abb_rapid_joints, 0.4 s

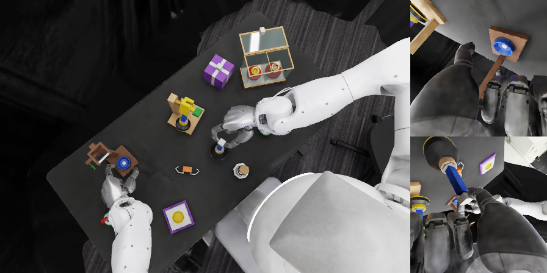R joints 99 -50 -36 111 -65 -19 -9, 395 -37 167, -12 60 -79, -99 -14 4, 20, tips -42 -83 196, -42 -109 196, -22 -77 98, -3 -78 93, 16 -85 82. L joints 93 -49 -44 77 -38 -31 -9, 576 286 80, 35 -44 -83, 76 65 -3, 74, tips -58 52 200, -59 137 199, -28 75 100, -8 77 94, 9 86 86. Camera 335 103 996, 14 -13 -98, -69 -72 0
T_ROB_R: MoveAbsJ [98.8,-49.7,-36.2,111.0,-64.7,-18.9,-9.2], vmax, fine, tool0;
T_ROB_R: g_MoveTo 20.0;
T_ROB_R: Set_thumb [-42.3,-82.6,196.3];
T_ROB_R: Set_index [-41.9,-109.4,196.4];
T_ROB_R: Set_middle [-22.3,-76.9,98.5];
T_ROB_R: Set_ring [-2.7,-78.1,93.2];
T_ROB_R: Set_little [16.0,-84.9,82.4];
T_ROB_L: MoveAbsJ [93.3,-48.5,-44.1,76.7,-38.5,-31.3,-8.8], vmax, fine, tool0;
T_ROB_L: g_MoveTo 73.7;
T_ROB_L: Set_thumb [-58.3,52.0,200.0];
T_ROB_L: Set_index [-59.5,137.3,199.0];
T_ROB_L: Set_middle [-27.6,74.7,99.6];
T_ROB_L: Set_ring [-7.7,76.5,94.0];
T_ROB_L: Set_little [9.4,85.9,86.0];

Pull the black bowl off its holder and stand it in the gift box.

T_ROB_R: MoveAbsJ [86.5,-52.0,-28.1,103.8,-45.1,-20.8,13.2], vmax, fine, tool0;
T_ROB_R: g_MoveTo 5.0;
T_ROB_R: Set_thumb [-42.3,-82.5,196.3];
T_ROB_L: MoveAbsJ [95.9,-65.0,-41.4,96.6,-37.4,-32.2,5.0], vmax, fine, tool0;
T_ROB_L: g_MoveTo 84.9;
T_ROB_L: Set_thumb [-59.8,48.3,199.7];
T_ROB_L: Set_index [-61.6,142.1,198.3];
